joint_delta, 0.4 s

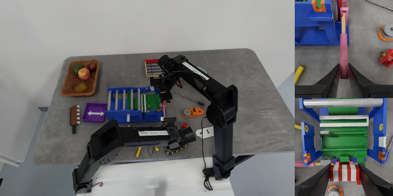R joints 26 115 108 -72 -14 -59, 368 -82 143, 2 24 -97, 100 -5 1, 48. L joints -77 120 86 -42 -41 -69, 217 -90 66, 68 -1 -74, -3 -100 -2, 13. Camera -134 23 865, 57 -4 -82, -8 -100 -1

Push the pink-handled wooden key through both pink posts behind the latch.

R500500500500500500455 L503501506500501504487
